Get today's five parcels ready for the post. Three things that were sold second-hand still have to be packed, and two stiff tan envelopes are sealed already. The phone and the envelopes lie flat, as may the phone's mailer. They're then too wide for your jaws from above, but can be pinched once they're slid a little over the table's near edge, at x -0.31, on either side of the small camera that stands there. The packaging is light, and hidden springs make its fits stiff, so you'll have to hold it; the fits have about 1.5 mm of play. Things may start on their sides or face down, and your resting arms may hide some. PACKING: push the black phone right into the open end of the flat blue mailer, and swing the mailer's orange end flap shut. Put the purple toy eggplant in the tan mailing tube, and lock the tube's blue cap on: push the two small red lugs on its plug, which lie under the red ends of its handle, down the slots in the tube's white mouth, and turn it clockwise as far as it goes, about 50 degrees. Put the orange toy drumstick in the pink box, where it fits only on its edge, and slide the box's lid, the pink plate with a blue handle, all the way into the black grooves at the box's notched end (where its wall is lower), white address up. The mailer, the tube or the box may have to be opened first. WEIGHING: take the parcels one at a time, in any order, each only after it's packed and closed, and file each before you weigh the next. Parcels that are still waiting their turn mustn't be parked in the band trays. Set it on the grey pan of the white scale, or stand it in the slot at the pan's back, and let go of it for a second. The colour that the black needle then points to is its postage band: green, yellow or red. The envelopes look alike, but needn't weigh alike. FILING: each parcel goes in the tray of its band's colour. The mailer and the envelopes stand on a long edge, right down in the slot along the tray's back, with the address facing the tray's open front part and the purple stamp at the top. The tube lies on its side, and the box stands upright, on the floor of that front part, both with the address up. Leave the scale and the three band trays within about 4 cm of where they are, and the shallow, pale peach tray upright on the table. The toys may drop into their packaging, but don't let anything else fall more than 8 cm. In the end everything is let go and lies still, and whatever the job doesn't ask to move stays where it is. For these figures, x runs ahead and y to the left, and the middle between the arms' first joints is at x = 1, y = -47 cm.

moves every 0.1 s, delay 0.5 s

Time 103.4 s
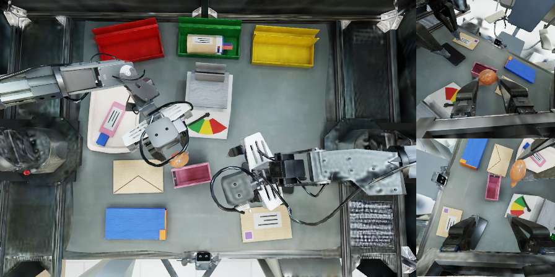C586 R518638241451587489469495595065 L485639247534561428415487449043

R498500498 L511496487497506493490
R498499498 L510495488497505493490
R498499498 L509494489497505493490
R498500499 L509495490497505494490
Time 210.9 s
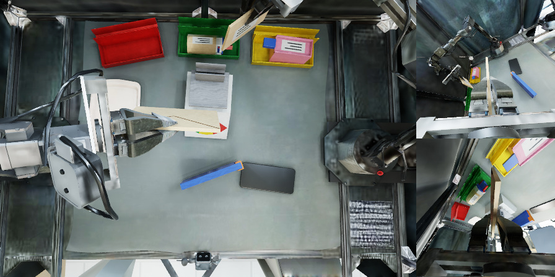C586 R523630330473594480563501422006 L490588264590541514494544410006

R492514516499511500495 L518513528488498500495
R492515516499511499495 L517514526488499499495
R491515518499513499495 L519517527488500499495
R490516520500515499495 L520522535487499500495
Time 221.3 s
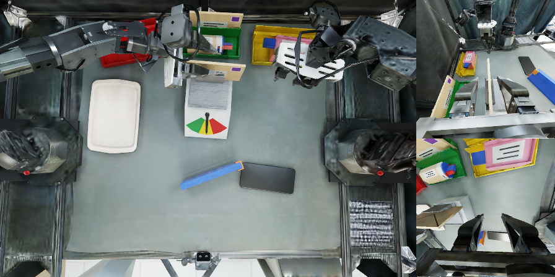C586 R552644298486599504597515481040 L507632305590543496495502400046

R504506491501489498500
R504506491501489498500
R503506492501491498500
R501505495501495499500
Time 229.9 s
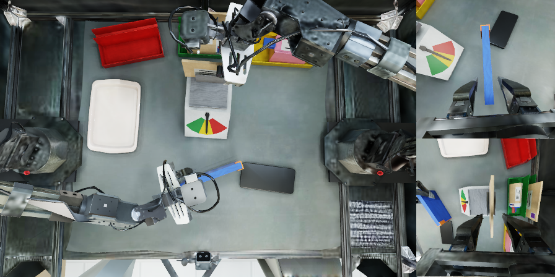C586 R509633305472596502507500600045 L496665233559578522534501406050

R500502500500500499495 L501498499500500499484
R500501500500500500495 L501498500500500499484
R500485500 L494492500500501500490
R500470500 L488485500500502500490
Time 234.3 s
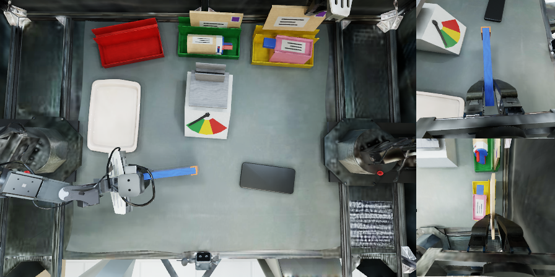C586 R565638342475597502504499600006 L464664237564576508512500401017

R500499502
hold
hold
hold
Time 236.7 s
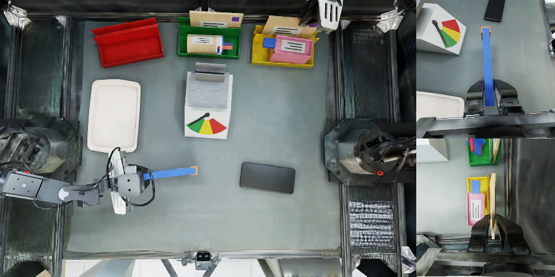C586 R567653343473596502506500600006 L464664237564576508512500401017

R500504500500500500516
R500504499500500500512
R501503498
R500501498
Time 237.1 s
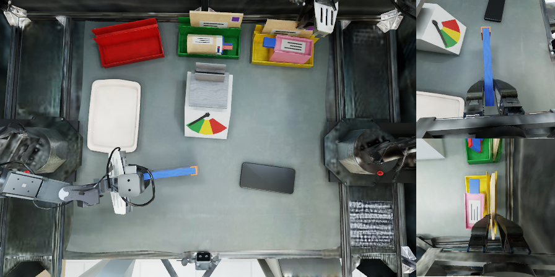C586 R567656343473596502506500600006 L464664237564576508512500401017

hold
hold
R501483499
R503466499
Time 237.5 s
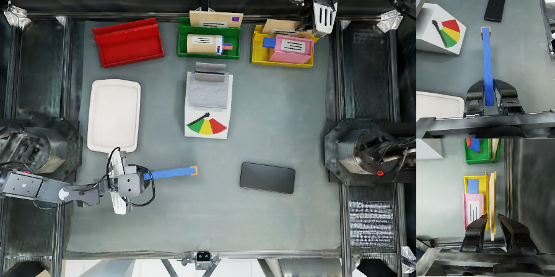C586 R566657344473596502507499600021 L464664237564576508512500401017

R501452497
R498446495
R489460484
R480475475
R473485468
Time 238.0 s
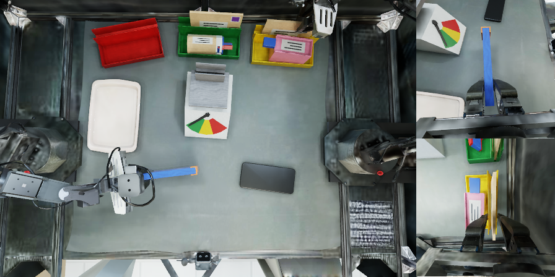C586 R567656343474596500506501600021 L464664237564576508512500401017

R481492476
R483494477501498501506
R481494474501499502506
R477494467501498502500
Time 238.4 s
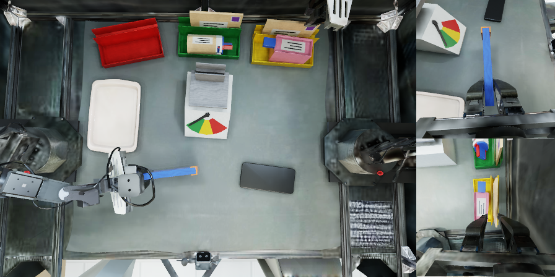C586 R566643339474596501508501600021 L464664237564576508512500401017

R481493476501498502500
R481494477501498503500
R480495474501499503500
R475495467501498503500
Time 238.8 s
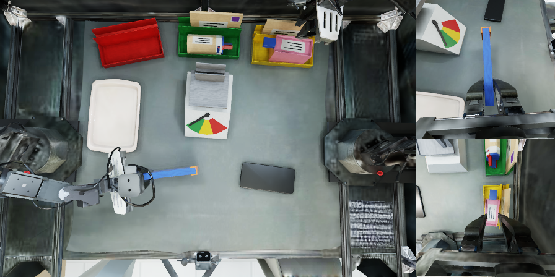C586 R559641329473596501506501600025 L464664237564576508512500401017

R481496476501498503500
R482497476501498503506
R481497474501500503506
R475497466500498503500
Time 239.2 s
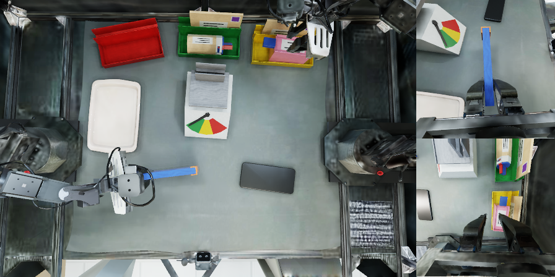C586 R553641320471596500504501600027 L464664237564576508512500401017

R481497476501498502500
R482499477501498503500
R480499474501499503500
R476499468501498503500
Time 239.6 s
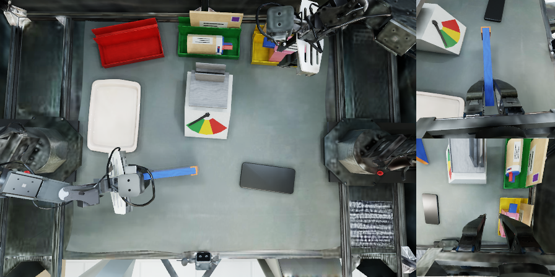C586 R546640311469595500503501600030 L464664237564576508512500401017

R482498476501498503500
R484499477501498503506
R481500476501499503506
R476501467501498503500
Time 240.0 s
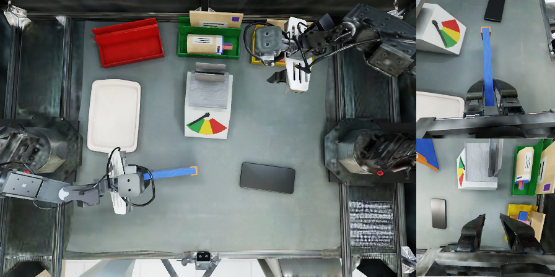C586 R539641302466594499501502600032 L464664237564576508512500401017

R482500476501497502500
R483502477501498502500
R481504475500499503500
R476507467500498503500
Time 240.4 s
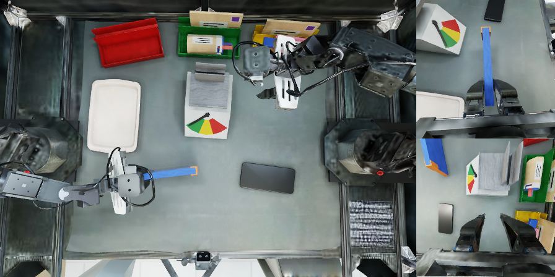C586 R533641292464593498499502600036 L464664237564576508512500401017

R483505476
R483505478501498502506
R481507475501498502506
R476508468501498503500
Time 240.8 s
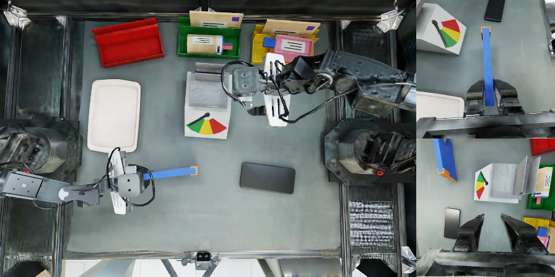C586 R527641283461592497497502600038 L464664237564576508512500401017

R483505476501497502500
R482504477501498502500
R479505476500499503500
R473506468501497504500
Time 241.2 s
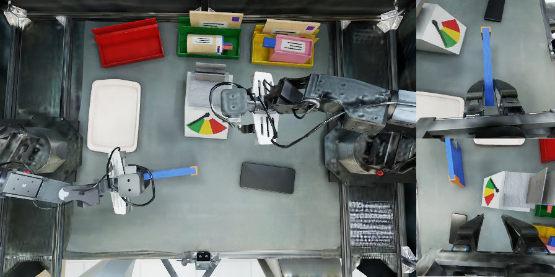C586 R520643274458591496495502600042 L464664237564576508512500401017

R479502477501498504500
R480502476501498503500
R478502476501499504500
R477504473501498504500
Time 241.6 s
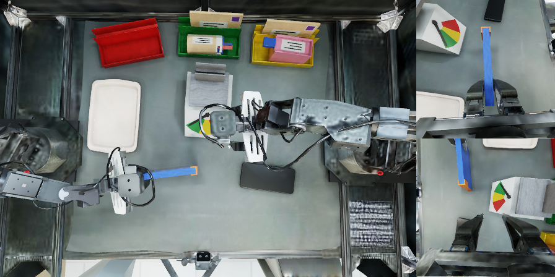C586 R515647264457590495493502600043 L464664237564576507512500401017

R479502475501497504500
R482502481501498504500
R486504486501499503500
R487503488
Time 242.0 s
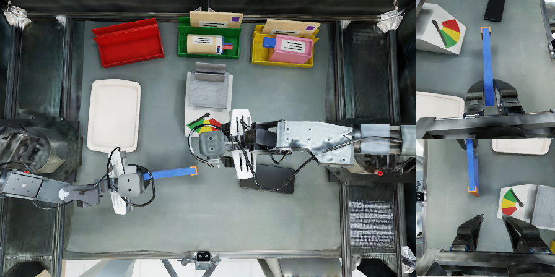C586 R510650255456589494492502600043 L464664237564576507512500401017

R488501491
R489499492500499503500
R489499492500499503500
R490499492500499503500
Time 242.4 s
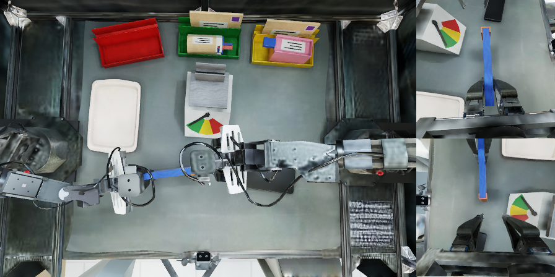C586 R505653247454589494490502599043 L464664237564576507512500401017

R490499492
R491498493
R492496494
R493495496
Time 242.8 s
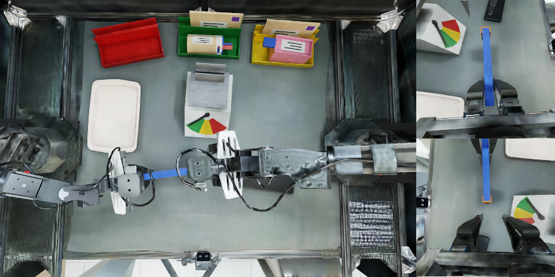C586 R503655245454588494489502599043 L464664237564576507512500401017

R493494497
R494495498
R494494498
R494494498
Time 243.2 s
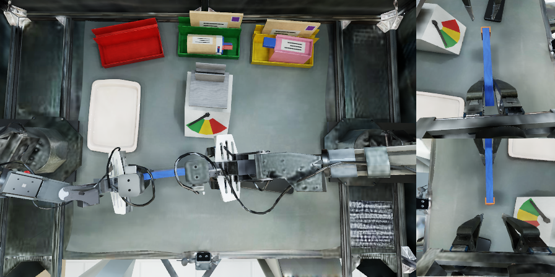C586 R502657243453588493489502599043 L464664237564576507512500401017

R495495498
R497497499
R499498499
hold
hold
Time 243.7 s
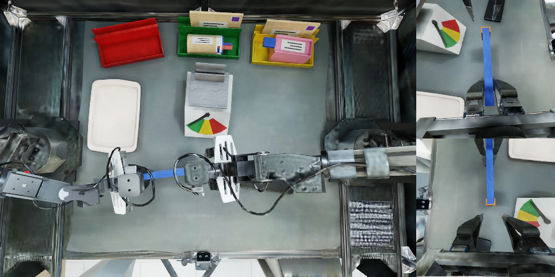C586 R501656242452588493489502599043 L464664237564576507512500401017

hold
hold
R490503499
R482506496499499500500
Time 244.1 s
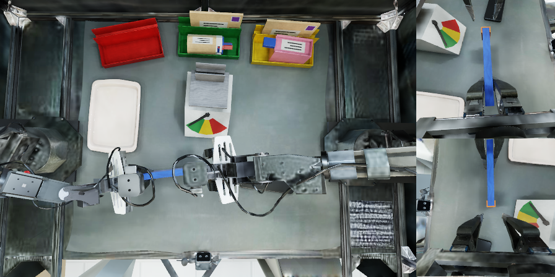C586 R500655242452587493489501599043 L464664237564576507512500401017

R479509495
R479508495
R483507496
R488506497
R493504499
R497501499
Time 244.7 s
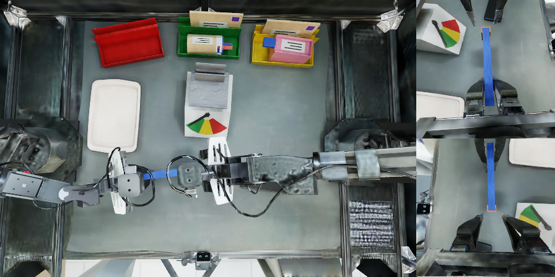C586 R496657241451587493489502599043 L464664237564576507512500401017

R500501499499500499473
R501500499499500499473
R501500500500500499485
R501500501500500500494
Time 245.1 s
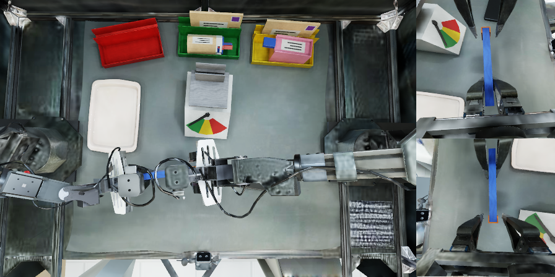C586 R490659240451587492488502599043 L464664237564576507512500401017

R501500500500500500494
R501500500500500500494
R506500502500500499504
R510499501
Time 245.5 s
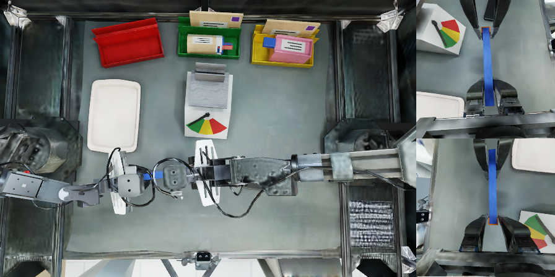C586 R490659239452587492489503599023 L464664236564576507512500401017

R519500503500500498500
R527502503500500497500
R534507504500501496500
R537512504500501496500
R536519504500501495500
R532522504500501495500
R526521503500500495500
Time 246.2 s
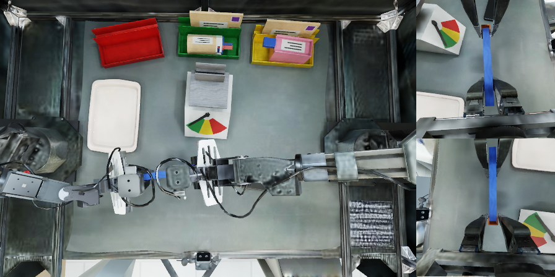C586 R492659240452587492488503599023 L464664236564576507512500401017

R522521503500501495500
R518520502500501496500
R516520501500500496500
R514518501500501496500
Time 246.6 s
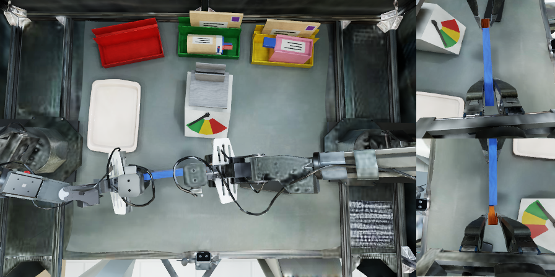C586 R501661241453588492488502599023 L464664236564576507512499401017

R512516500499501497500
R512517501500500496500
R511518501500500496500
R511519501500500496500
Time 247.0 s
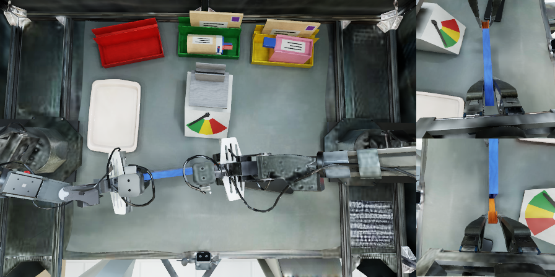C586 R506666241455589492488502599023 L464664236564577507512499401017

R511519501500501496500
R508515501500501496500
R507512501500501497500
R506510501
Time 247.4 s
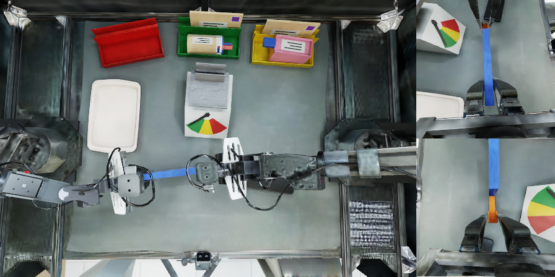C586 R508668241456589492488503599023 L464664236564576507512499401017

R505509500
R505509500
R505509500
R505509501
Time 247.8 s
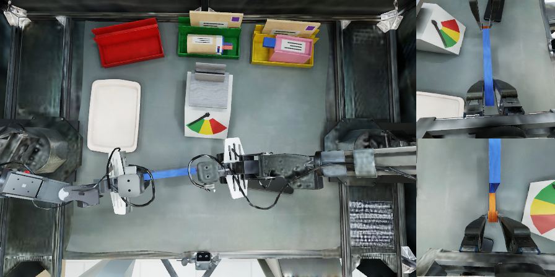C586 R509671242457590492488503599023 L464664236564576507512499401017

R505509501
R506509500
R505508500
R505508501
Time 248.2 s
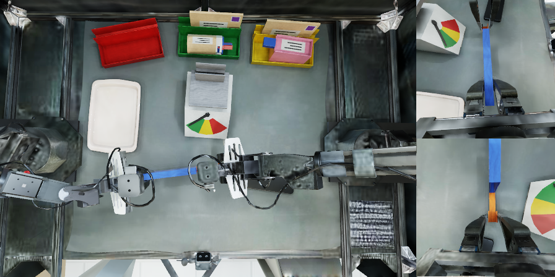C586 R510671242458590492488503599023 L464664236564576507512499401017

R505508501
R505507500
R505507501
R503505501
R504504500
R503502501
R502501500
hold
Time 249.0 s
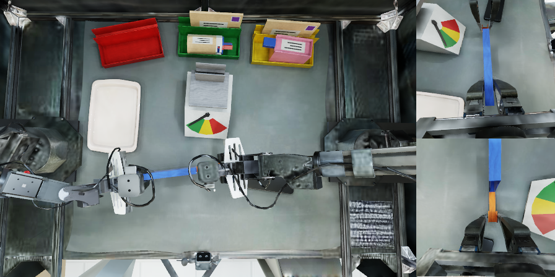C586 R510672242458590492488503599023 L464664236564576507512499401017

R501500500500500499518
R501500500500499499518
R499499500500500501511
R497497500
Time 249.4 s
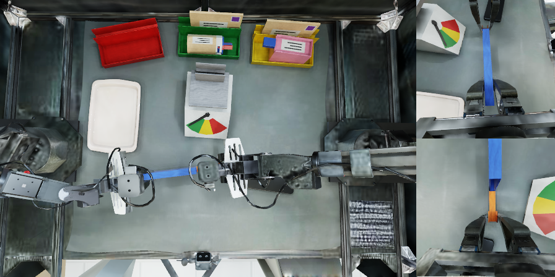C586 R510673242458591493488503599023 L464664236564576507512499401017

R496496499
R496496500
R497497500
R500482500500499501500
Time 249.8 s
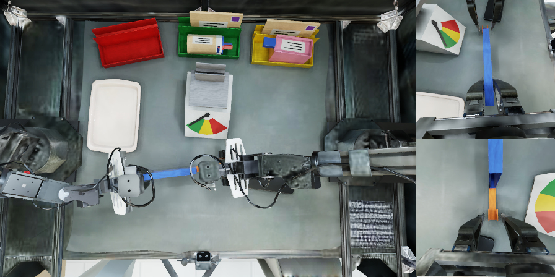C586 R512674242461592493489503599039 L464664236564576507512500401017

R503467501501498500500
R505461504503492498500
R505465506505486496500
R507473508507483494507
R508477510507484494507
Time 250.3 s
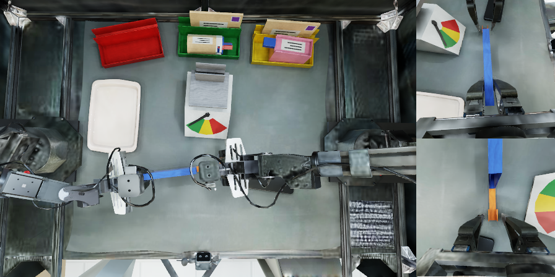C586 R512674242460592493489503599040 L464664236564576507512499401017

R509481510507483494507
R510483511507483494500
R512487511507483494505
R514488511507483494500
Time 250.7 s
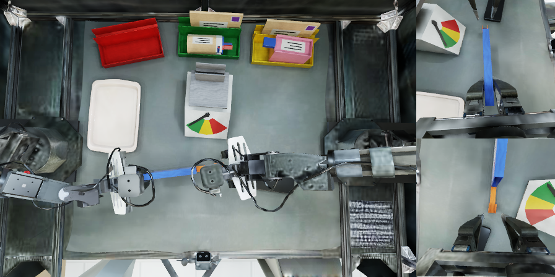C586 R515664243466594492476499597041 L464664236564576507512499401017

R515491511508483494505
R515493510508483494500
R517496509508482493505
R519499508507482493500
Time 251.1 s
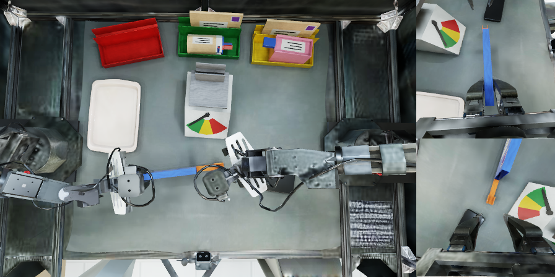C586 R519659246476597495454494589050 L464664236564576507512499401017

R522503507507483493505
R525506505508482492500
R526508503508482492505
R527509501508481492500
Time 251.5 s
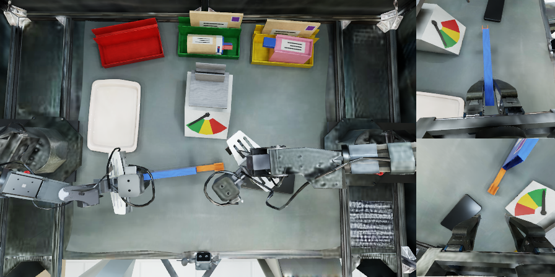C586 R525658249485599500435490575056 L464664236564576507512499401017

R527511499508481492500
R528514498508481491500
R528514496508483492500
R525513496507485493500
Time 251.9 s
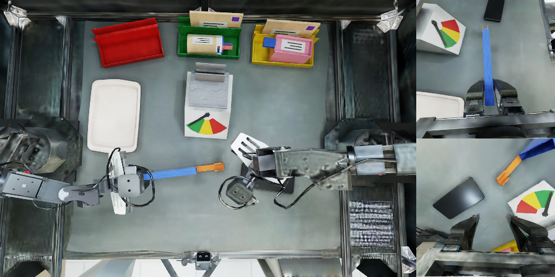C586 R532659252492599507419490558062 L464664236564576507512499401017

R521511496506487494500
R516509497504490495500
R514508497503492496500
R512507497503493497500
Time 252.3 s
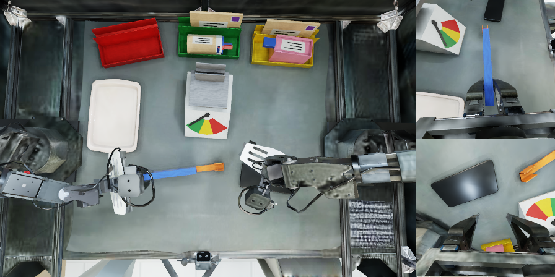C586 R540663252499599516408493538064 L464664236564576507512500401017

R511507497503494497500
R510506497503494497500
R509506498502495497500
R510506498502495497500
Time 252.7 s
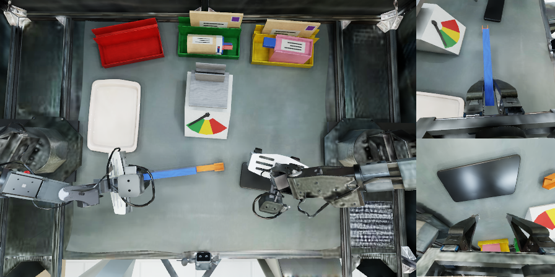C586 R547667251502598522403497524064 L464664236564576507512500401017

R509506498502496497500
R506504499502497498500
R505503500
R504503501
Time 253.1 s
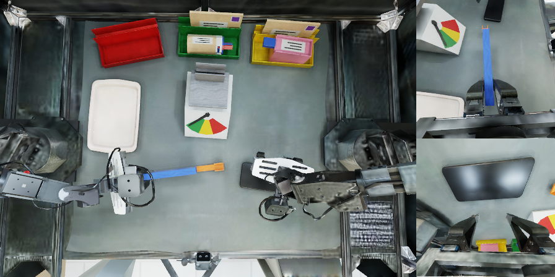C586 R549669250502597525401498517064 L464664236564576507512500401017

R504502500
R504503500
R504502501
R502502501
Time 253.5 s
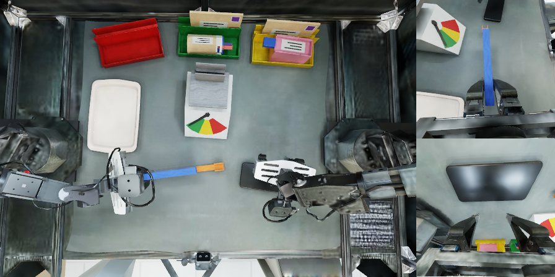C586 R551669249502596527401499513064 L464664236564576507512499401017

R501501501
hold
hold
hold
